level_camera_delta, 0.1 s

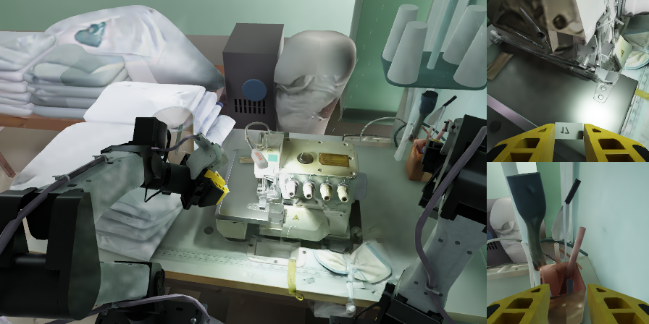R 438 534 605, 33 17 93, 94 0 -34, 28. L -73 540 502, 77 57 29, 34 1 -94, 21. Camera 699, -3 68 73, 100 5 0

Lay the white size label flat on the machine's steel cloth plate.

R501488494502499499501 L512513504498497500496
